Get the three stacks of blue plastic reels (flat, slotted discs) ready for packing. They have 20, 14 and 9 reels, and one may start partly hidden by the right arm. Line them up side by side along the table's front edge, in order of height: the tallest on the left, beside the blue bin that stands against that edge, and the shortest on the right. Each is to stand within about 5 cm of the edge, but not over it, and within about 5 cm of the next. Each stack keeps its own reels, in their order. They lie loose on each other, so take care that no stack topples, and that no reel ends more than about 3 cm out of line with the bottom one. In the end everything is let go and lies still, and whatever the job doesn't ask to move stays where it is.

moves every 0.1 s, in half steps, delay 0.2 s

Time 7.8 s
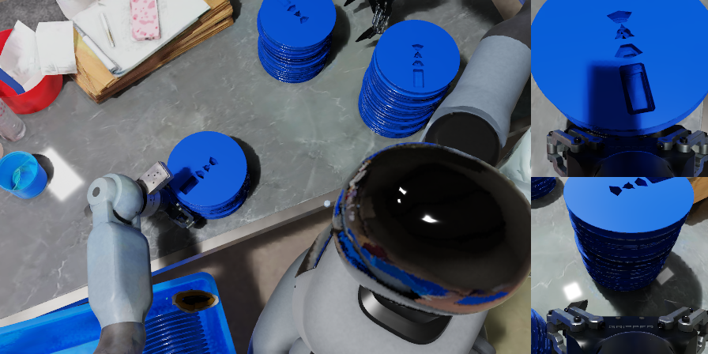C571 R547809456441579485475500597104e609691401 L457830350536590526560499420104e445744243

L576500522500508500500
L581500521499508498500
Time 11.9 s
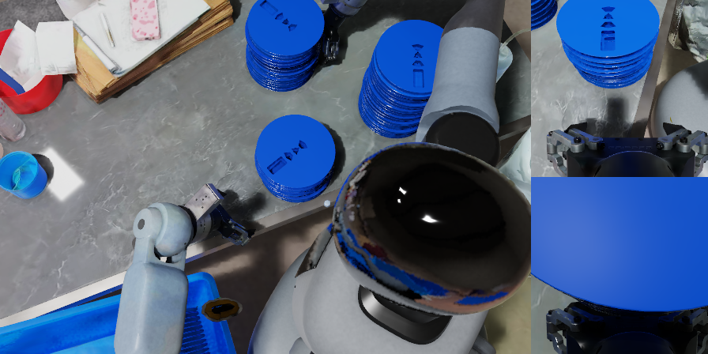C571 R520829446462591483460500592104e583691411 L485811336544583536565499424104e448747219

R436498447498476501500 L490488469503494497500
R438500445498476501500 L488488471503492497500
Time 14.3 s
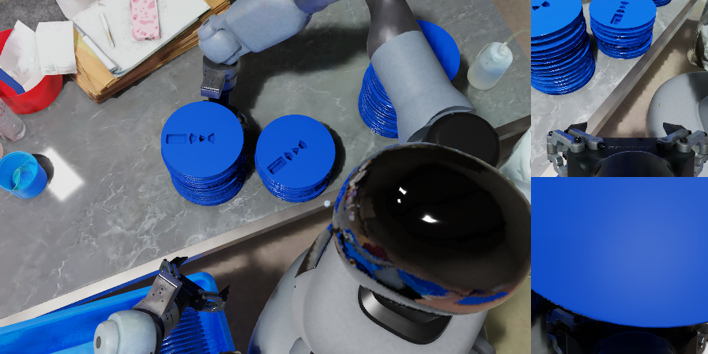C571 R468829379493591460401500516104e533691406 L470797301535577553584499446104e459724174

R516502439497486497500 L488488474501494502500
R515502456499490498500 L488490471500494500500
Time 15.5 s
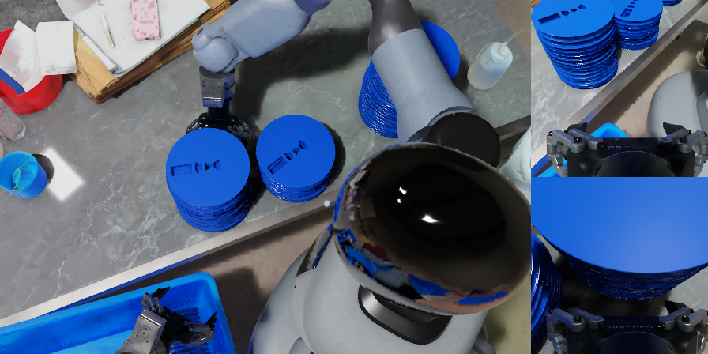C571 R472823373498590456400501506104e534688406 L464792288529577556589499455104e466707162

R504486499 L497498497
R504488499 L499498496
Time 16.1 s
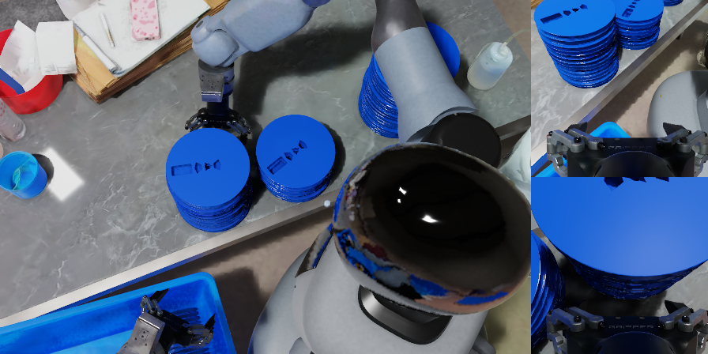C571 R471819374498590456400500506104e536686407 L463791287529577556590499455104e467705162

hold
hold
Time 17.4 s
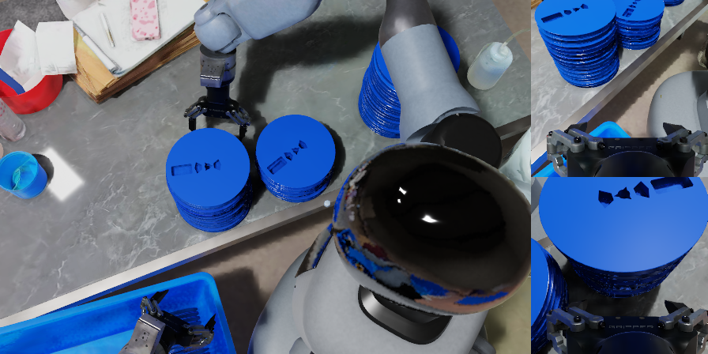C571 R471810377494588452401501515104e542682408 L463791286528577556590499456104e467705162

R549436505488534505500
R557448496490532503500
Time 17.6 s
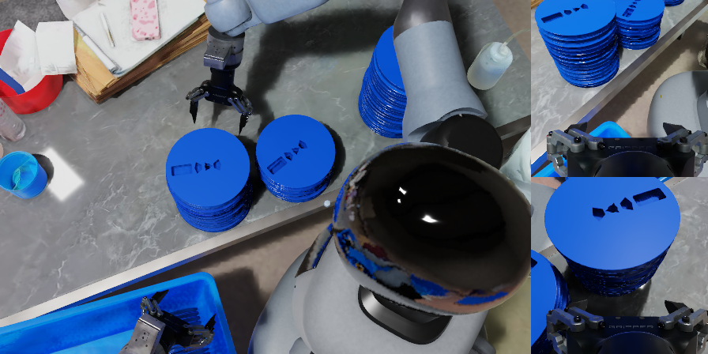C571 R472799381484585450405500531104e555679410 L463791286528578556590499456104e467705162

R564462485490528503500
R562468484491526505500
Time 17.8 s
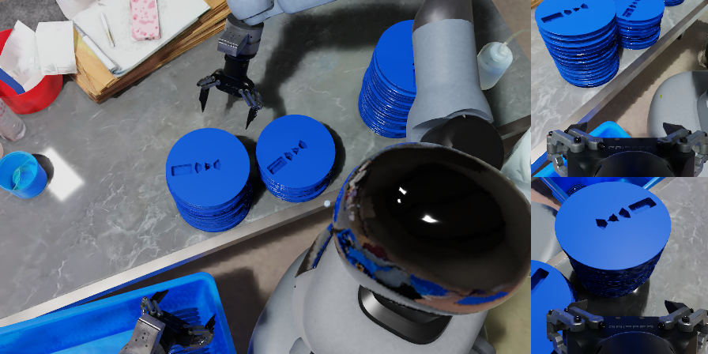C571 R478794382477583450409500542104e569678411 L463791286528578556590499456104e467704162

R567478483493524504500
R567482480495524504500
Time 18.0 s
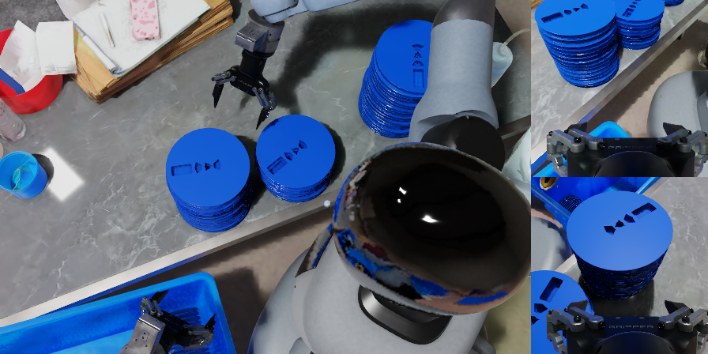C571 R484790381470581450414500551104e582679410 L463791286528577556590499456104e467704162

R566486478495522504500
R566490473495520504500
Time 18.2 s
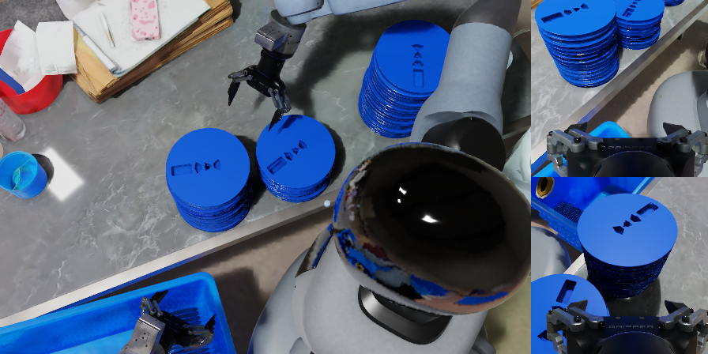C571 R491789380465580452419500559104e597684406 L463791286528577556590499456104e467704162

R563492475497520503500
R562492474498520504500
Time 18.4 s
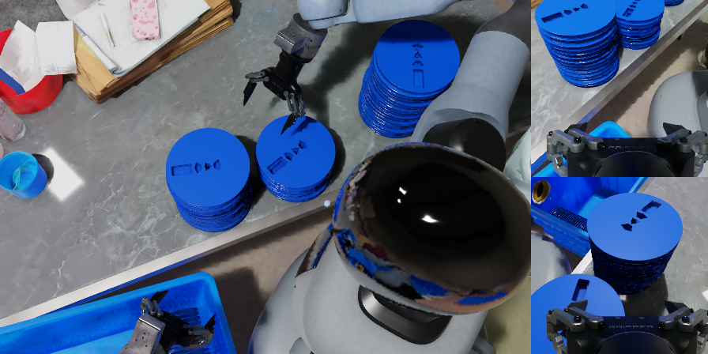C571 R499788378461580454424501565104e611692399 L463791286528577556590499456104e467704162

R560494478500520503500
R564500477498520501500
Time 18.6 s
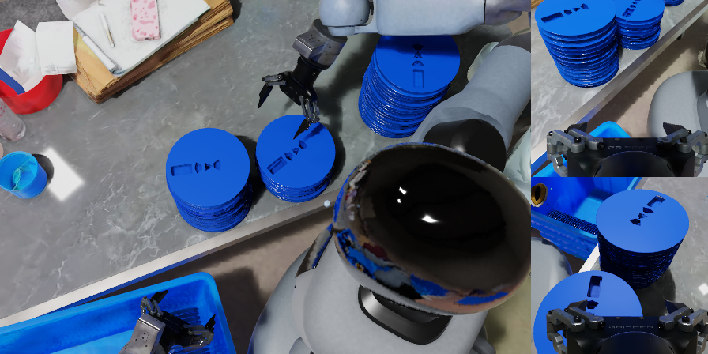C571 R505788376457579456429501571104e623702390 L463791286528577556590499456104e467704162

R564504477500520500500
R567506477500520500500
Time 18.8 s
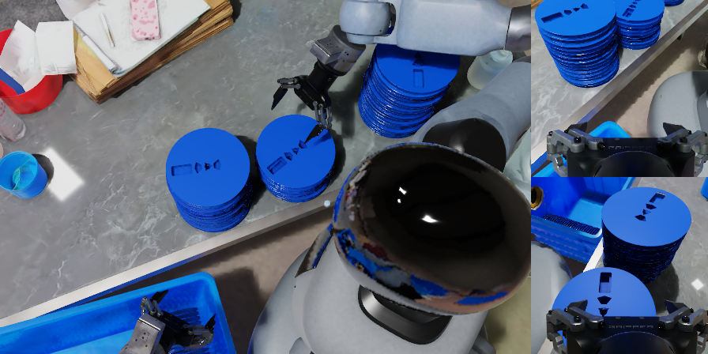C571 R512787374453579459435501576104e632708379 L463791286528577556590499456104e467704162

R567506474500518500500
R569510476502518499500
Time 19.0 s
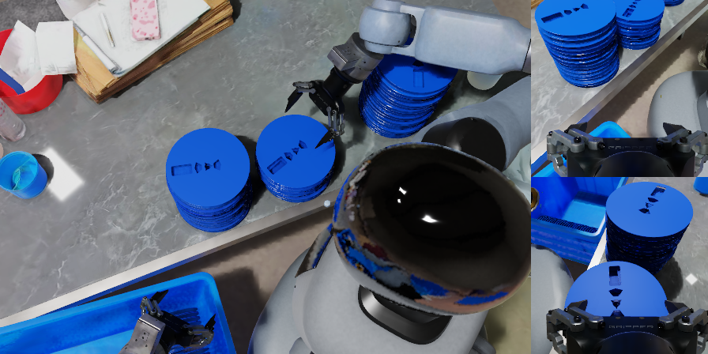C571 R518788372450579463441501581104e639710368 L463791286528577556590499456104e467704162

R566512475503518497500
R566512475503518497500
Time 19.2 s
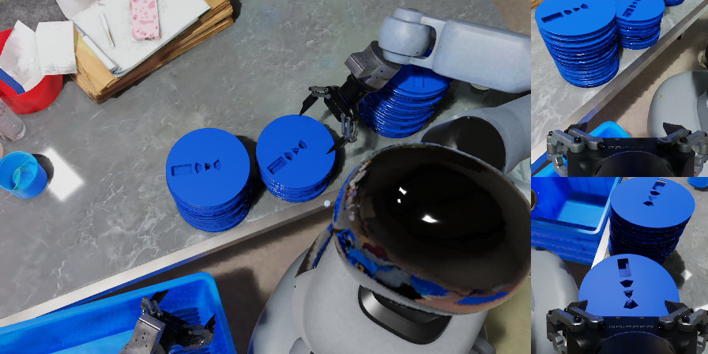C571 R525789370448579467447501585104e645710357 L463791286528577556590499456104e467704162

R566512475500520497500
R567512477502520496500
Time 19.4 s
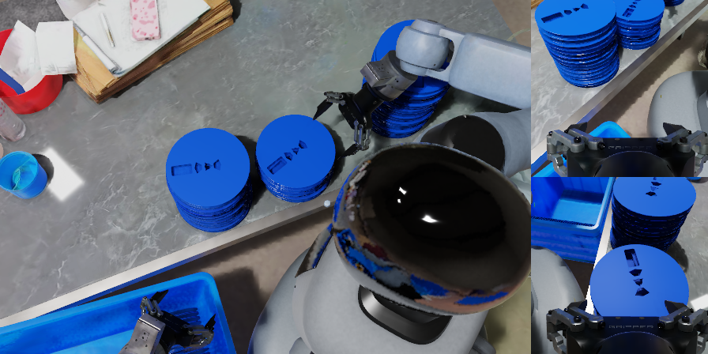C571 R532790368447579471453500588104e649708346 L463791286528577556590499456104e467704162

R568514478502520496500
R567514477502520496500e509470387
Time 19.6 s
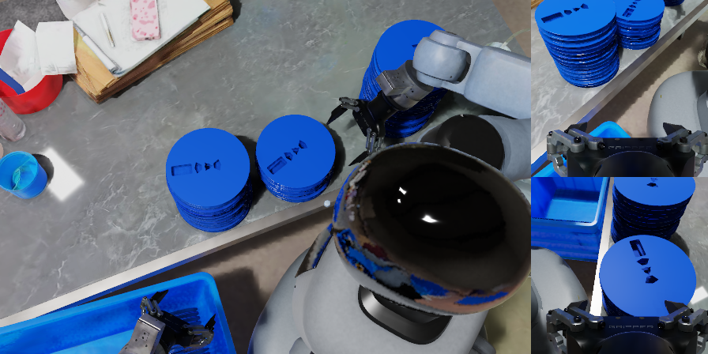C571 R538792366445580476460500591104e652705336 L463791286528577556590499456104e467704162

R568518478502522493500e500470389
R566518478500524494500
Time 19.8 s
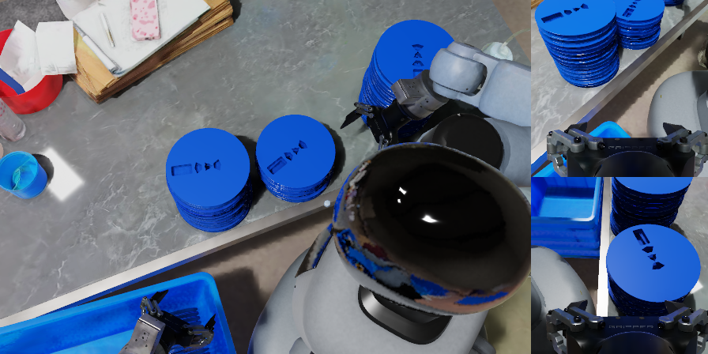C571 R545793364445581480466500594104e653702324 L463791286528577556590499456104e467704162

R567520480500524494500
R571522484500524494500
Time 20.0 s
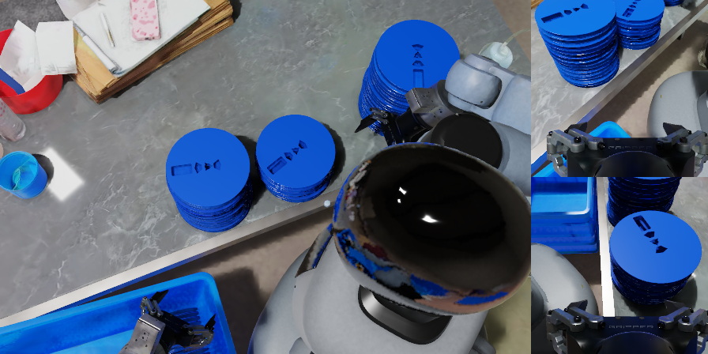C571 R552795362445582485475500597104e652698313 L463791286528577556590499456104e467704162

R569522488500524494500
R573526496499524493500e486446456
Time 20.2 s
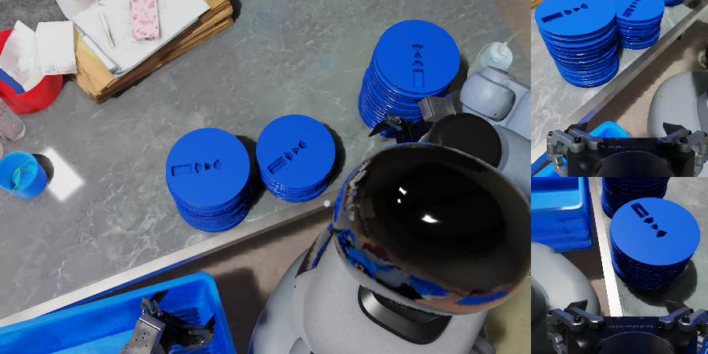C571 R558797361445583490483500599104e651695304 L463791286528577556590499456104e467704162

R574528503499524493500e492446475
R575530504498526491500
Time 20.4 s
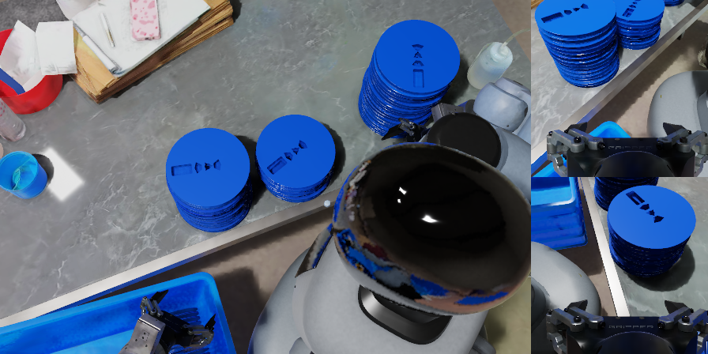C571 R564799361446584496492500600104e650690299 L463791286528577556590499456104e467704162

R573530514499526493500
R568530521499526496500e497478497
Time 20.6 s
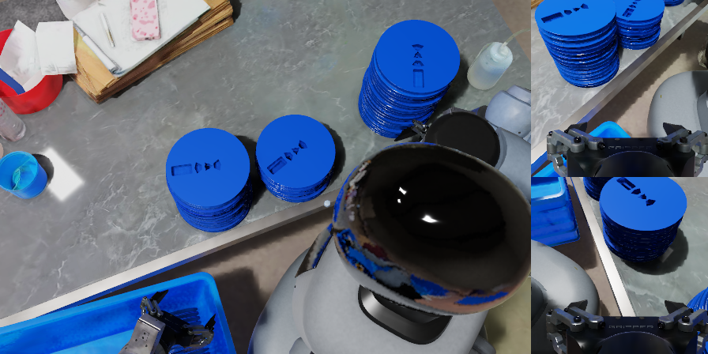C571 R571802362448585500501500600104e649687296 L463791286528577556590499456104e467704162

R564530532499524496500e505480515
R565532533498522494500
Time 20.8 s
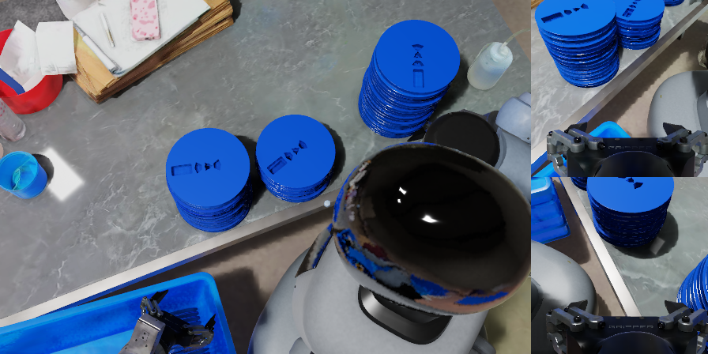C571 R577804365449586505510500599104e648685295 L463791286528577556590499456104e467704162

R559530542499522496500
R554530548499522496500e508508525
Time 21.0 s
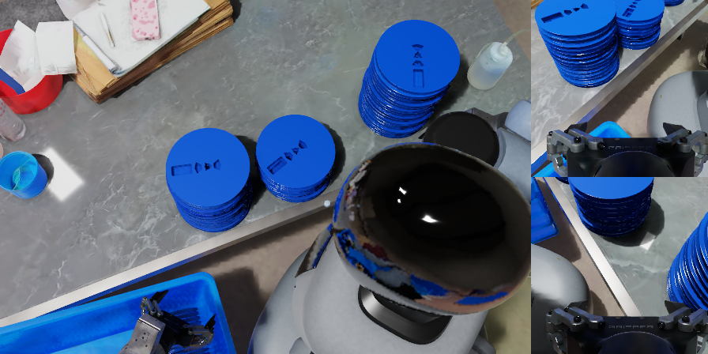C571 R583807368451587508518501598104e648685295 L463791286528577556590499456104e467704162

R551528554499520496500e513506536
R549530551499518496500
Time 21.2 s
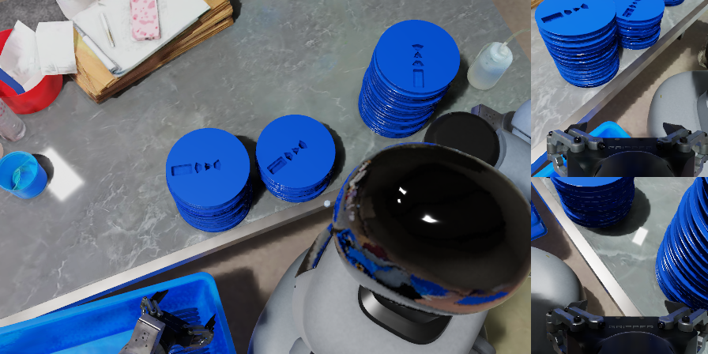C571 R588809373452587512526501597104e649686297 L463791286528577556590499456104e467704162

R545528556500518497500
R538524557500516497500
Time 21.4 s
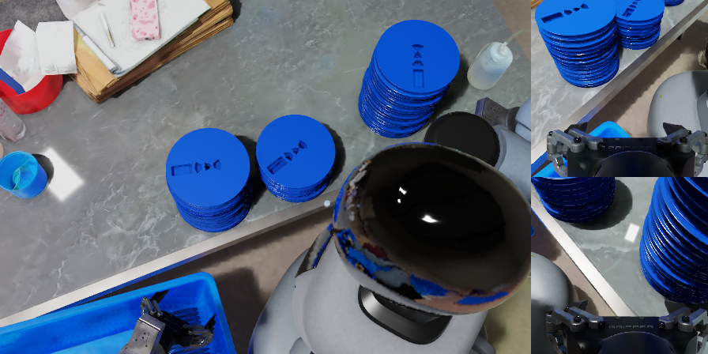C571 R593812378454588515532501595104e650688300 L463791286528577556590499456104e467704162

R527516540500510497500e509504535
R520514533500508500500e509498535
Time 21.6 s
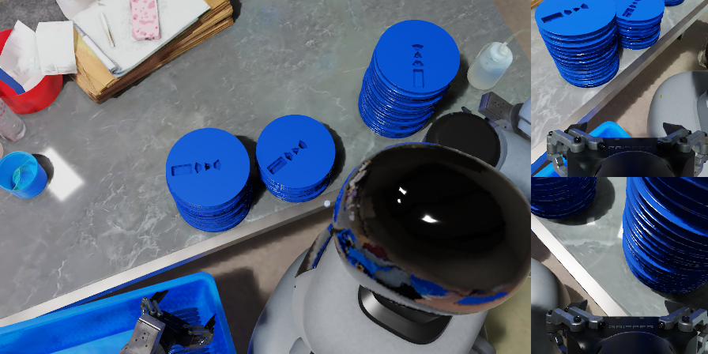C571 R596815383455588517538501593104e651690302 L463791286528577556590499456104e467704162

R522516529499508498500
R522516531500508497500
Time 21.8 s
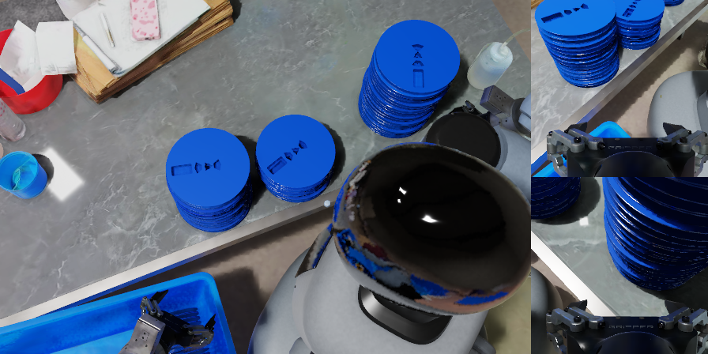C571 R597815387456588519540501591104e651691305 L463791286528577556590499456104e467704162

R515510527500506500500
R510506518
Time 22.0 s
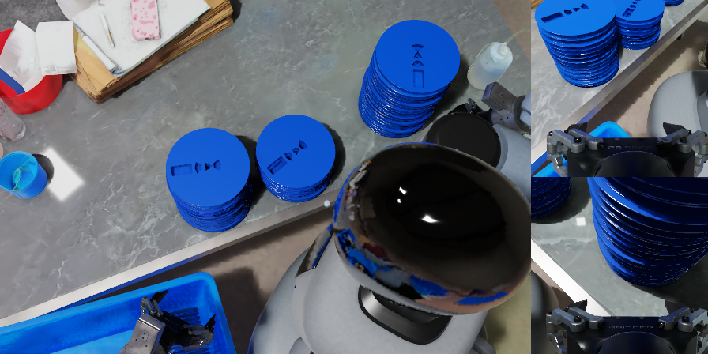C571 R600817390457588520543501590104e652692307 L463791286528577556590499456104e467704162

R510506515500504497500
R507506515
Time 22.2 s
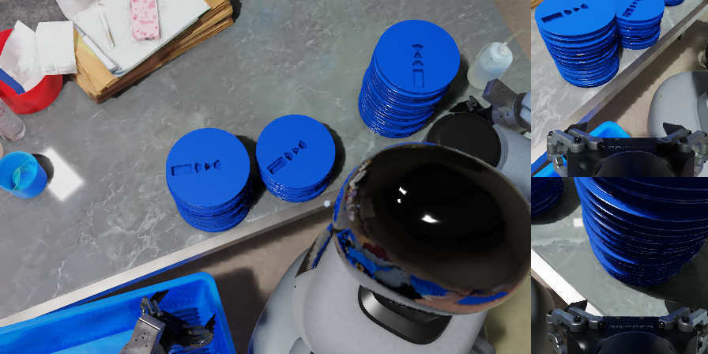C571 R600818392457588521545501590104e652693308 L463791286528577556590499456104e467704162

R506504516500502500500e503498519
R507504515e503498519
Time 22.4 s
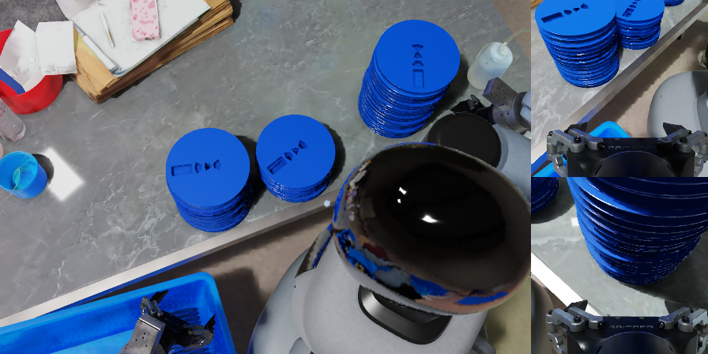C571 R601818393458588521546501589104e652694309 L463791286528577556590499456104e467704162

R509506511499502498500
R508506512500504500500
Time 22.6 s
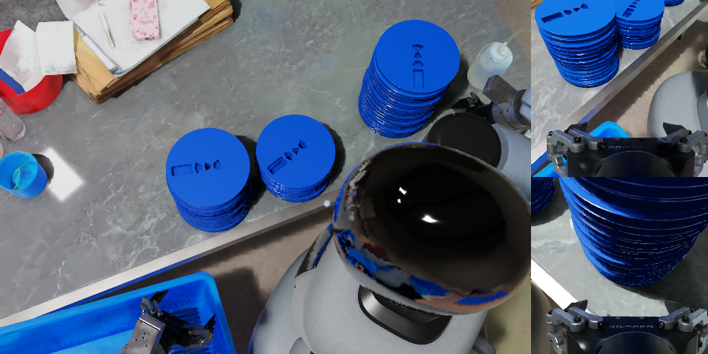C571 R601818394457588521546501589104e652694310 L463791286528577556590499456104e467704162

R506506513
R505504509
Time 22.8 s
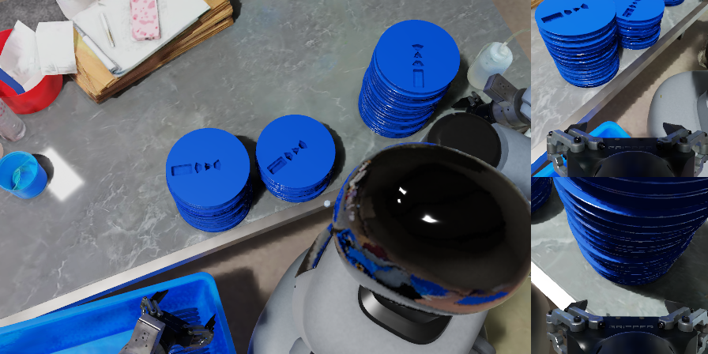C571 R602819395457588522547501588104e652694311 L463791286528577556590499456104e467704162

R503502503
hold
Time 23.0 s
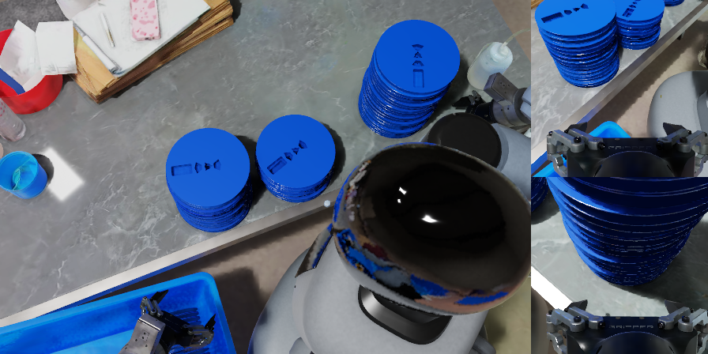C571 R602819396458588522548501588104e652695311 L463791286528577556590499456104e467704162

hold
R494518508499500496500
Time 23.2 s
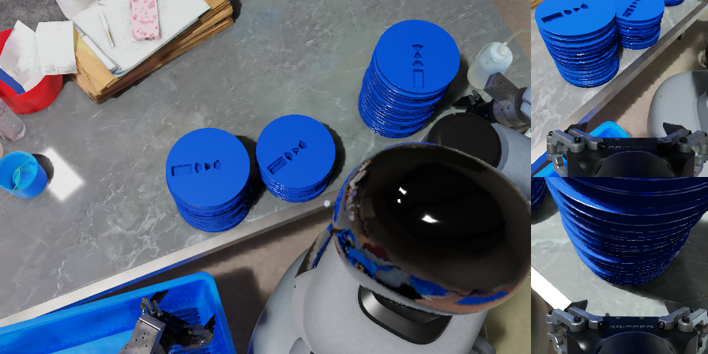C571 R602819396458588522548501588104e653695311 L463791286528577556590499456104e467704162

R488536513498500494500
R475544516498498494500
R476544518496500493500
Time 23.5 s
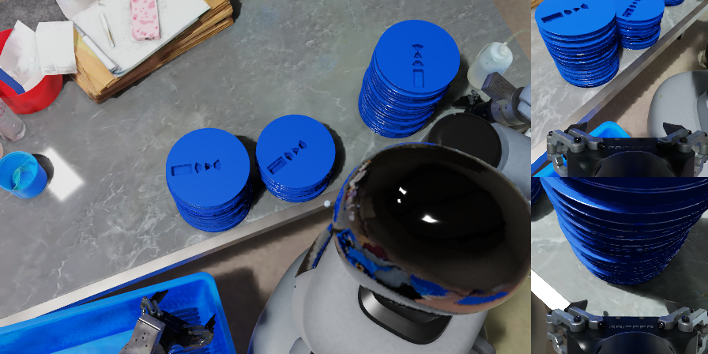C571 R601822398459589522548501588104e653697314 L463791286528577556590499456104e467704162

R470530520
R469516519
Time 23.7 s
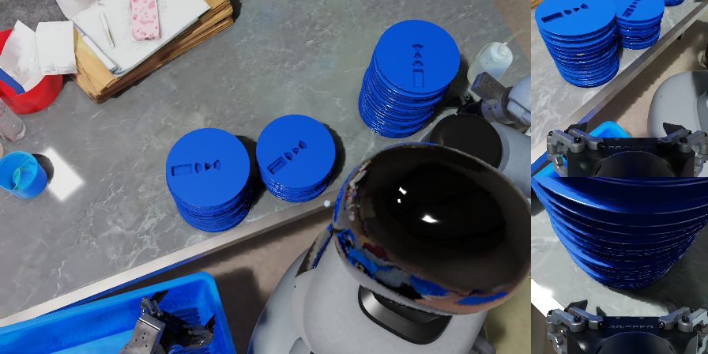C571 R598827399462590521548501588104e653701317 L463791286528577556590499456104e467704162

R473508515
R475504514
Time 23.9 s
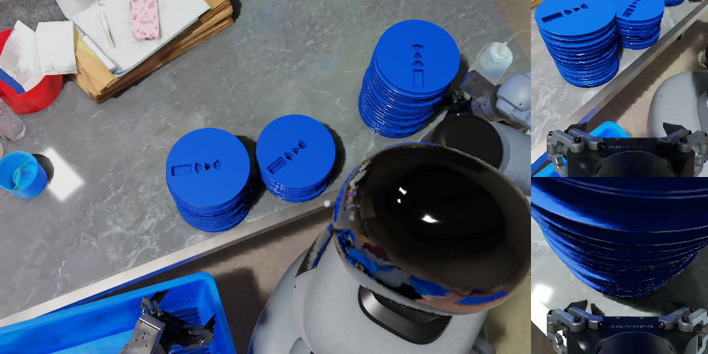C571 R595828402462590520548500588104e653703320 L463791286528577556590499456104e467704162

R466500513500496500500
R456498514500492500500
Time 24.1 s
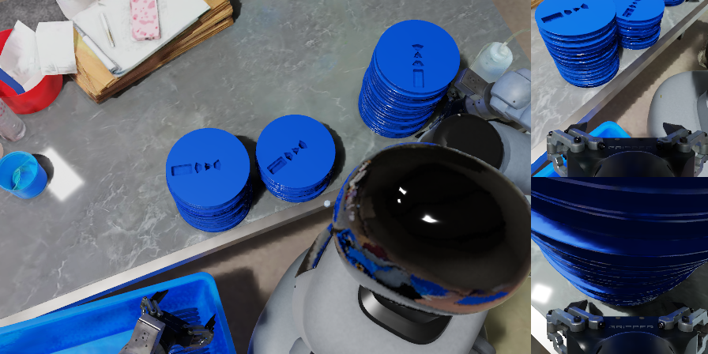C571 R593829403463590520548500588104e653705322 L463791286528577556590499456104e467704162

R439498521500488500500
R424498525500484503500
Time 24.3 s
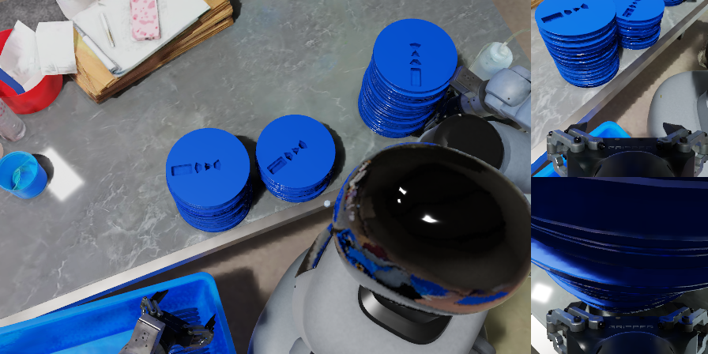C571 R591829404463591520547500588104e652706324 L463791286528577556590499456104e467704162

R421498525500484503500
R427498523500486500500
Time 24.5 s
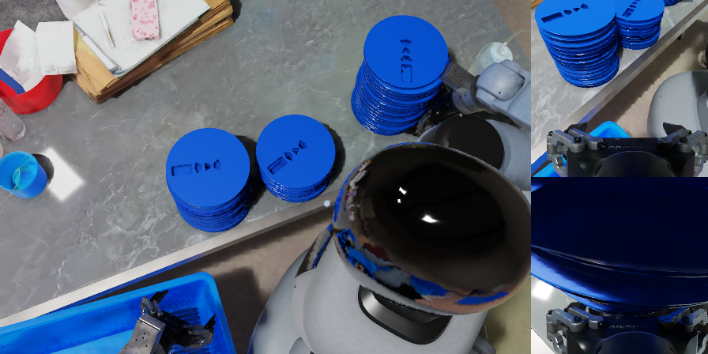C571 R583829407462591517542501591104e652708330 L463791286528577556590499456104e467704162

R427498523500486500500
R423498524501484502500
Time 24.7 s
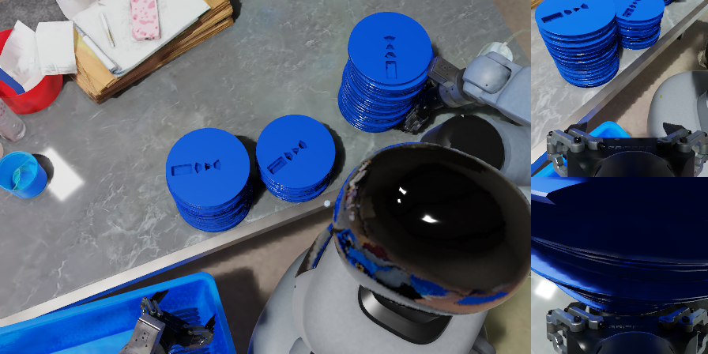C571 R577829409461591515538501592104e651710335 L463791286528577556590499456104e467704162

R423498521501484502500
R429500521501484502500
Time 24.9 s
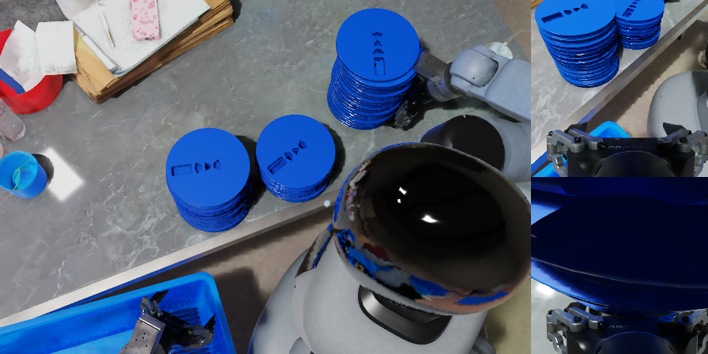C571 R569829412460591513533501594104e649712341 L463791286528577556590499456104e467704162

R429500521501486502500e477502575
R429500521500486500500e474498580
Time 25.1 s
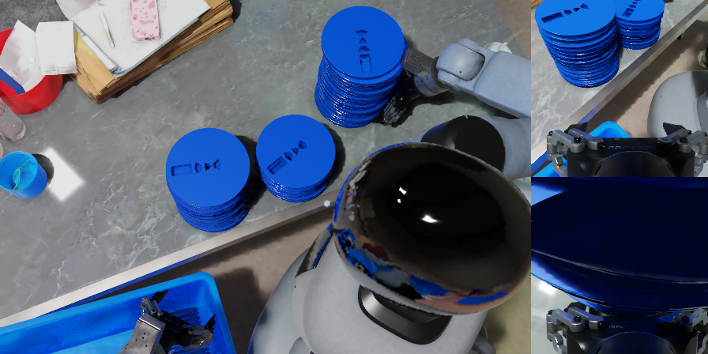C571 R562829414459591511528501596104e648713348 L463791286528577556590499456104e467704162

R428500520500484500500
R428498517500484500500
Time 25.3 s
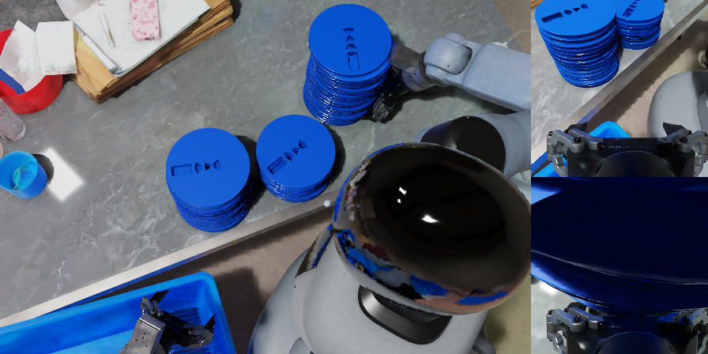C571 R555829416459591510524500597104e645714355 L463791286528577556590499456104e467704162

R429498516500486500500
R425498514498484501500
